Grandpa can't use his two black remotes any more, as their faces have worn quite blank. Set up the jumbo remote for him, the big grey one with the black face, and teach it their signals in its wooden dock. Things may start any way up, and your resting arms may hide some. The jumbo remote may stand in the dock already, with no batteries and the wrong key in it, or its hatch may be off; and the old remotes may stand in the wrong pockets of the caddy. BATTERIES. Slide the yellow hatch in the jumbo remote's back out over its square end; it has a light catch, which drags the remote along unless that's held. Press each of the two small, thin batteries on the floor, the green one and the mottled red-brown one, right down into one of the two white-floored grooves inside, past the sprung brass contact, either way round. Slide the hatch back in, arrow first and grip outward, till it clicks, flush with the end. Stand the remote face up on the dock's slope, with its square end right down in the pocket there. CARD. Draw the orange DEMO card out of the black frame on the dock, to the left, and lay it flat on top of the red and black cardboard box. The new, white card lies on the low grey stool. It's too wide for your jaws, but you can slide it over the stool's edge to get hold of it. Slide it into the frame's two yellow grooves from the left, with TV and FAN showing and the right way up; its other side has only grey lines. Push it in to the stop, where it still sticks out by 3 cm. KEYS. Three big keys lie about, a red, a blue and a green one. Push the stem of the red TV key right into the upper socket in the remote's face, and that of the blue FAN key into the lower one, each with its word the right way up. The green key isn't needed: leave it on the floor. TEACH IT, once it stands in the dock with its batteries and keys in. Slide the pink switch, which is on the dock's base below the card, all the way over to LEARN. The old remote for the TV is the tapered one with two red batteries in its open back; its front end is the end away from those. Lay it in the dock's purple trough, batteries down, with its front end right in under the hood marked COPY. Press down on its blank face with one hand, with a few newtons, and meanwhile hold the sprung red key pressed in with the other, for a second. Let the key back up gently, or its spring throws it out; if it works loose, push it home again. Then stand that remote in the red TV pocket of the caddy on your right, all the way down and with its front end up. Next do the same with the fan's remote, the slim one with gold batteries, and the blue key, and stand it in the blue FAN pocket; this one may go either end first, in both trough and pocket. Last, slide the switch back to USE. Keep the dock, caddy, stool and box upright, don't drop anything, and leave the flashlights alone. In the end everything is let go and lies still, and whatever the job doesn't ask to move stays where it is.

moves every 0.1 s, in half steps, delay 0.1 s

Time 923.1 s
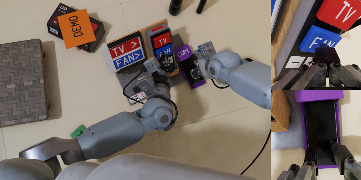C576 R562792341489597521591502541023e610656269 L530757350515551585574437524000e439703247

R499508496e492484518 L498504509
R502508489 L497504507
R502508489 L497502505
R502508489 L495502505
R502508489 L495502505
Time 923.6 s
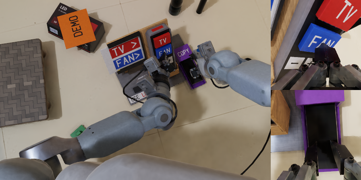C576 R562792342488597522591502541023e609654272 L530757351516551585574437524000e439703247

R502508489 L495502505
R502508489 L495502503
R502508489 L495502503
R502508489 L495502505
R502508489 L495502505
R502508489 L495502503
R502508489 L495502503
R502508489 L495502503
R502508489 L495502505
R502508489 L495502505
R502508489 L495502503
R502508489 L495502503
R502508489 L495502503
R502508489 L495502503
R502508489 L495502503
R502508489 L495502505
R502508489 L495502503
R502508489 L495502503
R502508489 L495502503
R502508489 L495502503
R502508489 L495502503
R502508489 L495502503
R502508489 L497500503
R502508489 L498500500
R502508489 L498498499
R502508489e494488512 L499496496
R502492489e501474514 L503496493
R502476489498496500500 L504496491
R504464481 L508490482500502498500
R509462469 L513486474
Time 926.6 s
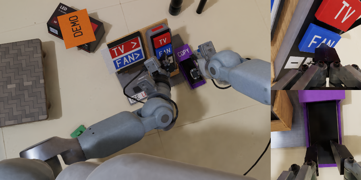C576 R562789340488597521591502542023e611650272 L531756350515551585574437524000e438702247

R514472456518502508540 L505470462501500498500
R520478452539500516540e580486420 L499454451
R520492444530500514536e561496428 L455444465
R503500452519498510517 L415436487500502500500
R494496483512498506507 L397436499
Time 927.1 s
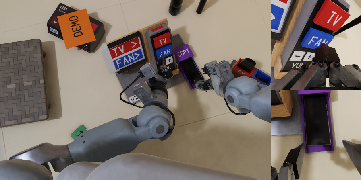C576 R567782333481589542591500542065e625646259 L524747343515550585574437524000e431701243

R501504487 L411438498e419470468
R497502497 L439458494e445478468
L460472495
L486486495
L499492496
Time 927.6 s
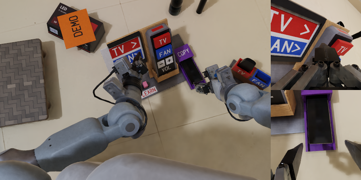C576 R567782331480587544591500542069e626647257 L506737343515550585574437524000e414695239

L505498495
L505500495
L505500495
L505500495
L503498497
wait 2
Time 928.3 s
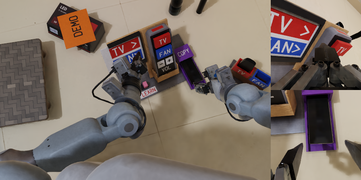C576 R567782331480587544591500542069e626647257 L506737343515550585574437523000e413695238

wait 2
R496516507
R490534517498500499500
R490538519
R495534522
R498534519
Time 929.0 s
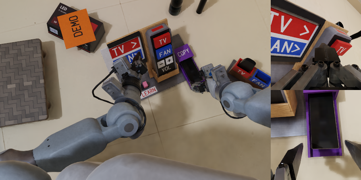C576 R564788334480588543590500543069e622651260 L506737343516550585574437523000e413695238

R496532519
R499522515
R502512510
R503504505499502502460
R501500504499502502460e503506493
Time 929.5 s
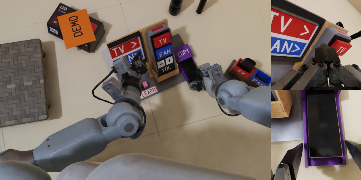C576 R563794336480588543590500543064e617655263 L506737343516550585574437523000e413695238

R503498503500500500460
R502498501500500500460
R504498501500502500460
R505498503500502500460
hold
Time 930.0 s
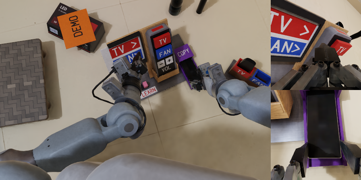C576 R563794337479588543591501542051e618656262 L506737343516550585574437523000e413695238

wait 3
R509500484
R515498468
R519500450
R522502444
R522494444
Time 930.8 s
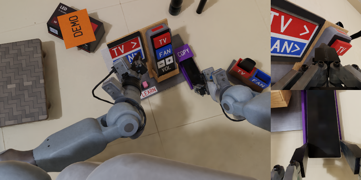C576 R567793331479588543591501542051e622654258 L506737343516550585574437523000e413695238

R521486448
R519452467502496500490
R516420482501492498490e547450456
R524400470503472495490e558428441
R528392452506454492490
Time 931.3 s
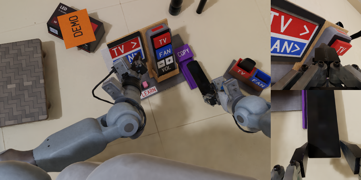C576 R574783320479588542588499548051e632645248 L506737343516550585574437523000e413695238

R539392439504448491490
R535392438504448491490
R539390446505446486490e535424404
R536390444505442485490e527436395
R539392456506438480490
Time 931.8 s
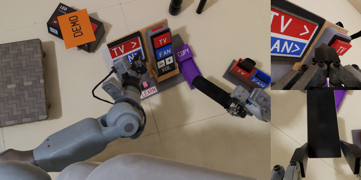C576 R584757303470590531553489584051e643624227 L506737343516550585574437523000e413695238

R540398460506434474490
R542410470505436468490
R544420479505436462490
R546434493508438457490
R545446500510442455490e499500478
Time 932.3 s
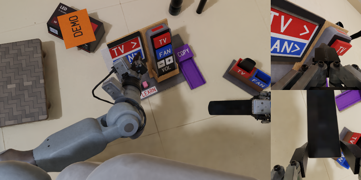C576 R598735293485597519490480597051e645614211 L506737343516550585574437523000e413695238

R545462510511448448490e501504496
R546474520514452445490
R543496541518456444490
R545514559524462445490
R541534579530470446490
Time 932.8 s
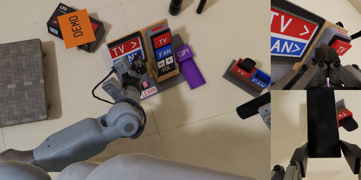C576 R615728302525590535440486579051e645615215 L506737343516550585574437523000e413695238

R539548589533476449490
R539550589531476450490e476564610
R549546585531480450490e471586587
R536540559522488464490
R522530542515490476490
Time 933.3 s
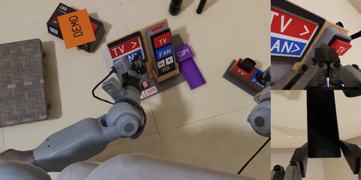C576 R626735327549556567421497561051e640624239 L506737343516550585574437523000e413695238

R511514520507494488490e493534506
R506510501
hold
hold
hold
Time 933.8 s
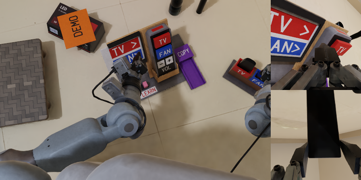C576 R628737331551548571418500558051e638631243 L506737343516550585574437523000e413695238

hold
R495510497498500499490
R492520494493498497490
R493526496e501530485
R500526498e502538475
R505528495
R501528498500504502490
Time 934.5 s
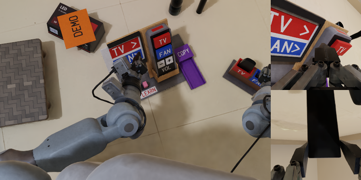C576 R628742330551550570418503557051e638636241 L506737343516550585574437523000e413695238

R498536500e493542487
R497542503e494552481
R503552495
R501552498
R498550500500498498490e487548487
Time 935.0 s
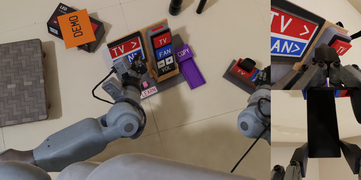C576 R628752330551550570419502558051e636645239 L506737343516550585574437523000e413695238

R498548500e486552476
R503544493
R500534498
R499522502
R499518502e494532473
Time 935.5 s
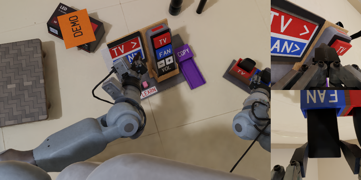C576 R628762330551550570418503557051e633654238 L506737343516550585574437523000e413695238

R499510502e497526470
R503506495
hold
hold
hold
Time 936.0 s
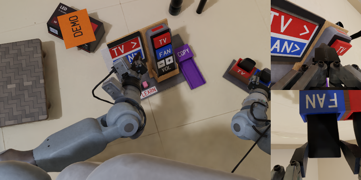C576 R627764330551550570418503558051e632658235 L506737343516550585574437523000e414695239

hold
R500500500500500502514 L506516499490500502514
R500500500500500502511 L511530495481502506507
R489494488500500500509 L514562489463504517512
R478488476e506510464 L513594478448506524507
R471482466e509510451 L516604474440506526517
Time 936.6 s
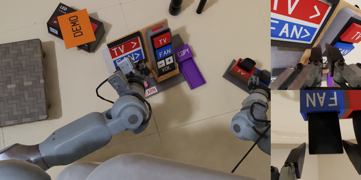C576 R626762329551549571418503557060e632657233 L509748338513569571580450534010e420697243

R474478457 L513612468437506529513e599524555
R476478467 L513604468441508528513e602516558
R479482478 L510602465440506526507
R489492488e500510473 L501572479457504520500
R495500495e498516472 L498546490475502514500
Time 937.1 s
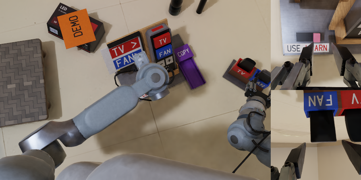C576 R622757322551549570418503557060e634658226 L514774327497597523590492543029e441701257

R501504496 L495524495488502509500e510490535
L496508501e495490524
L494500508
hold
hold
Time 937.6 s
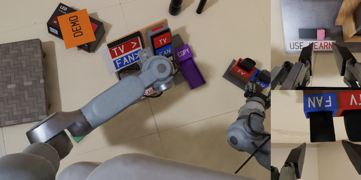C576 R621757322551550570418502557060e634659223 L513778326493599515591500542030e445699263

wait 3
L496522501
L492544502
L490556502
L492558502e497492521
L487548499e487490522
L476534504
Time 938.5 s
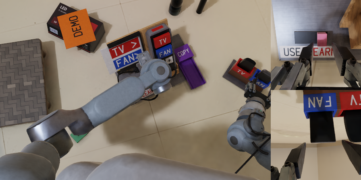C576 R621757322551550570418502557060e634659223 L513789327493599515591500542030e444699264

L470518493
L463506482
L460502477e449492493
L462502478e452490497
L474500486
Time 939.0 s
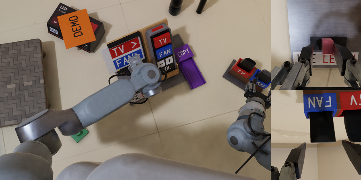C576 R621757322551550570418502557060e634659223 L504792325492599515591501543030e437697264

L485500489
L494500493
L497502495
L499502494
L499502496
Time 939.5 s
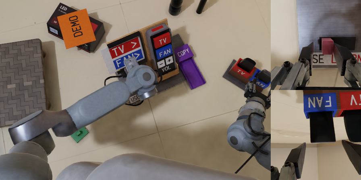C576 R621757322551550570418502557060e634659222 L501792323492598516591500542030e433697264

L499502496
L499502496
L499502496
L499502496
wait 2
R496494491505508511500 L505480497501500498500
R492486483508516525500 L511460495
R485480473512526542514 L499428486508508500511
R482478467517536554514e509494432 L484406477515514501511
R477476464518538559519e506496421 L466400469529528499540
R476476460519540563512 L454398470540540497540
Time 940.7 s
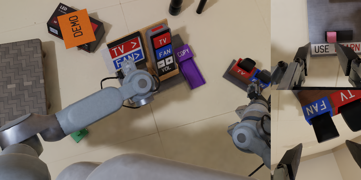C576 R619755315547561564438471573074e636657213 L497777320492597524594498535045e423694261

R483472461518540559516 L454406463540542497540
R484474459518540558511e478510386 L466406469540538497533
R486476456518542559516e475500391 L482430477528528498521
R483478455516542562511 L492456481516520496510
R480478459516538558507 L501476496509510496500
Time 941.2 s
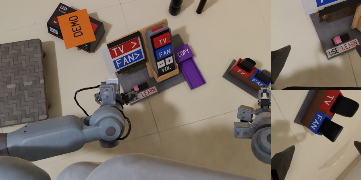C576 R613750304531574560495439579097e632657188 L486757315505584554600492504100e397680253

R484476465517536554500e466490409 L501492498e495498489
R485484473511526540500e456508418 L506496501e504508489
R493490477507520529500 L505496503
R498492490506510515500 L505496503
R500496498 L507496503
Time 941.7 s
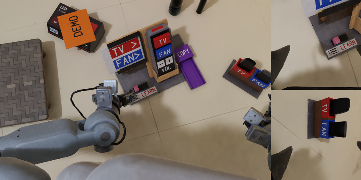C576 R608746298516577562538437568101e626655171 L485756314507583556600491501101e394678251

L505496503
L503496503
L503498503
hold
hold
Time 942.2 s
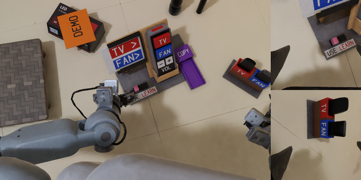C576 R608746297516577562539437567101e625655169 L486755314507582556600490501101e394678251

hold
hold
hold
hold
hold
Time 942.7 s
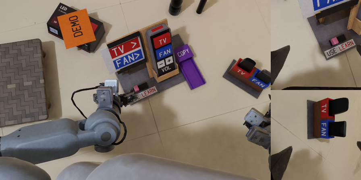C576 R608746297516577562539437567101e625655169 L486755314507582556600490501101e394678251

hold
hold
hold
hold
hold
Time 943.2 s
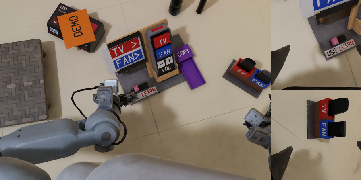C576 R608746297516577562539437567101e625655169 L486755314507582556600490501101e394678251

hold
hold
hold
hold
hold
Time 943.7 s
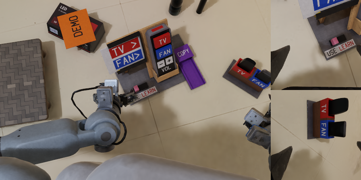C576 R608746297516577562539437567101e625655169 L486755314507582556600490501101e394678251

done
